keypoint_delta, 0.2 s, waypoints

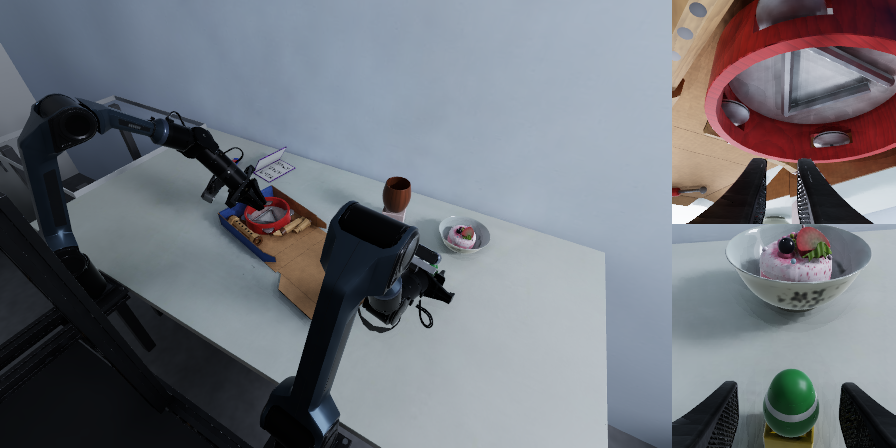R 220 614 519, 60 38 70, 76 1 -65, 50. L -209 579 721, 58 81 -8, 13 0 99, 16. Camera 657, 0 67 74, 100 0 0

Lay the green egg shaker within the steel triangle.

R506506505493502504502501500 L500500502500501502498500493
